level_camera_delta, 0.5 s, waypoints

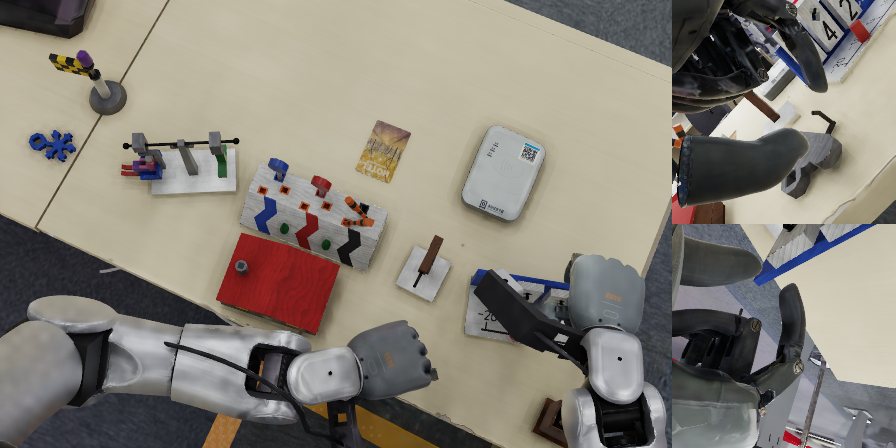R 293 1114 234, -2 100 -2, -4 2 100, 16, tips -40 152 33, -11 166 83, -19 121 31, -40 123 35, -59 115 34. L 84 1173 130, 6 97 22, -97 11 -23, 33, tips 44 -119 89, 41 -157 121, 16 -111 61, -1 -116 67, -23 -112 66. Camera 1228, 0 96 28, 100 0 0

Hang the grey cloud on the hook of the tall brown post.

R500500500500500500503t500500500i500499500r500500500 L500516498501500500505t500500500i500501500
